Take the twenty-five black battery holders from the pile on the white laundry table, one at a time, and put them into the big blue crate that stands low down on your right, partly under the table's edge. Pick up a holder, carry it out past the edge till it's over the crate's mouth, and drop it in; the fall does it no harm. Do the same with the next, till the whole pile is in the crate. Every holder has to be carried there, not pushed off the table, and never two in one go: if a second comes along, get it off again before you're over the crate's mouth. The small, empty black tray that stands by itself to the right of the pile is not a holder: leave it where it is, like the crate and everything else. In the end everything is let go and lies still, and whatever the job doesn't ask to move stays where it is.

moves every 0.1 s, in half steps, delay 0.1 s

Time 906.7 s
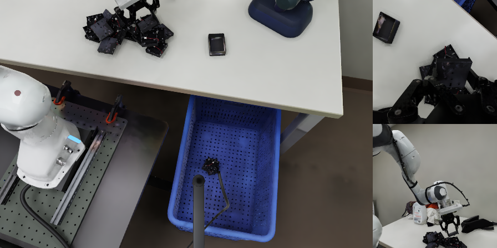C567 R474677410522597491410516459058e409545334

R704532347511622512490e575522544
R703534310513640513490e588528538
R657530350508612509490e573526534
R670530300508622509490e585530523
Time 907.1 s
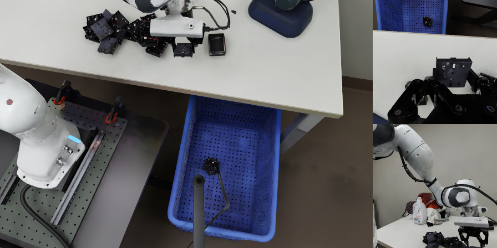C567 R504679385508599492403509521058e418547336

R655526278509628508490e588532513
R613522331506600505490e571528512
R607518313506596505490e571528504
R585516334505588504490e564528504
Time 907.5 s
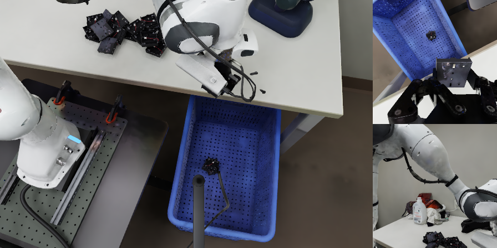C567 R525681353502600498429503570058e427550335

R568514364505574504490e556526505
R545514410499548504490e545522508
R526514459496526505490
R515514494495514506490
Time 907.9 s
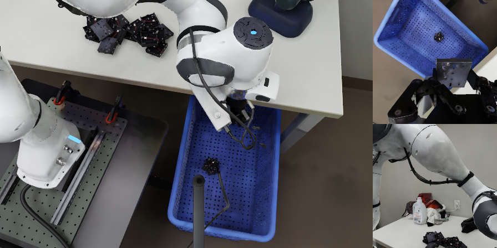C567 R533681333503600502455499589058e432552333

R510514503495510506490
R509512502495508506490
R508512499495508506490
R508510499496506505490
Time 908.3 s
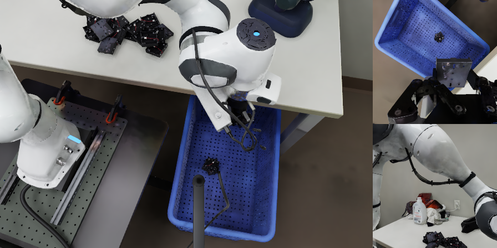C567 R534682334501600502457499590058e433552334

R507508498
R505504497
hold
R498498496
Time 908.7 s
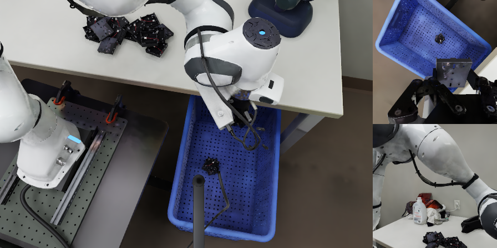C567 R535683334500600500459500591058e435553336

R497496497
R497496497
R497496497
R496496499
R497496500
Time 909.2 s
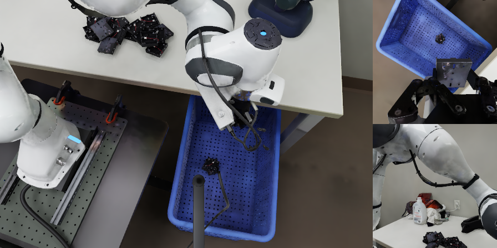C567 R535684333500600500459500591058e435554336

R496496502
R496496502
R497496500
R496496499
R496498499
R496498499
R494500501
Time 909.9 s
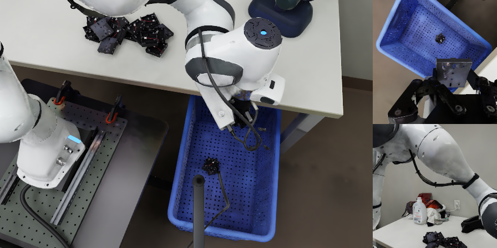C567 R535683333500600500459500591058e435553335

R494502501
R496502499
hold
hold
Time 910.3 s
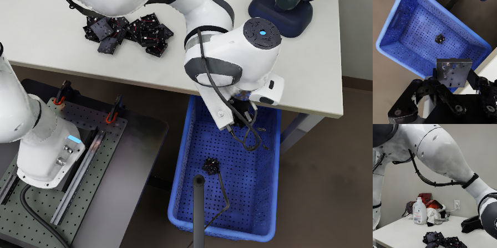C567 R535683333500600500459500591058e435553335

hold
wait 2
R503498500500500500520
R503496500500500500520
R503496500500500500520
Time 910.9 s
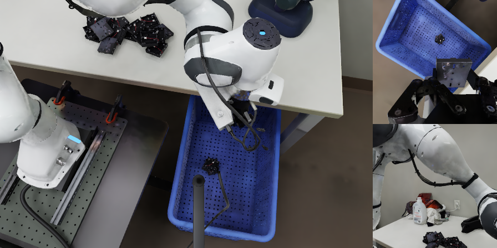C567 R535683333500600500459500591062e435553335

R500498500500500500512
R500498500
hold
hold
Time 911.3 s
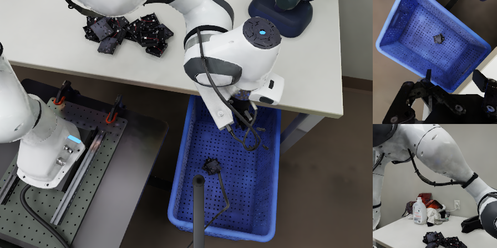C567 R535683333500600500459500591078e434553335

hold
hold
hold
hold
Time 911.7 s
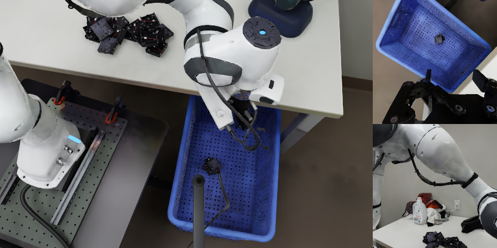C567 R535683333500600500459500591078e434553335

hold
hold
hold
R490502541503498500500e493498505
R451506644513492500500e474490512
